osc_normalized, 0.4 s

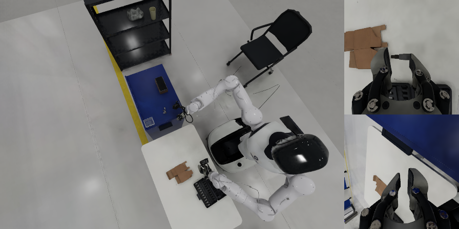R 409 -551 211, 62 -6 -79, -76 -32 -57, 13. L 433 -86 123, 17 -56 -81, -96 9 -27, 32. Camera 641 -246 1531, -15 -27 -95, -88 48 0

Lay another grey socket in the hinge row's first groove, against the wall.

[0.091, -0.309, -0.009, -0.059, 0.258, -0.373, 0.77, 0.093, 0.264, -0.126, 0.229, 0.025, 0.142, 0.63]
